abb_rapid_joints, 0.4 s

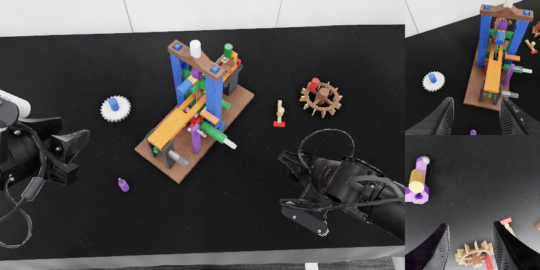R joints 39 69 -40 -28 48 -92, 234 -199 95, 45 -4 -89, 48 85 21, 37. L joints -30 49 -62 1 54 -1, 230 185 296, 68 -39 -62, -48 -88 2, 41. Camera 2 -3 704, 47 0 -88, -4 -100 -2
T_ROB_R: MoveAbsJ [38.8,69.5,-40.2,-27.5,47.9,-92.4], vmax, fine, tool0;
T_ROB_R: g_MoveTo 37.4;
T_ROB_L: MoveAbsJ [-30.0,49.1,-61.8,0.7,53.9,-0.8], vmax, fine, tool0;
T_ROB_L: g_MoveTo 41.4;

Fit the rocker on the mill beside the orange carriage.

T_ROB_R: MoveAbsJ [42.6,63.8,-38.8,-22.7,58.9,-107.4], vmax, fine, tool0;
T_ROB_R: g_MoveTo 38.2;
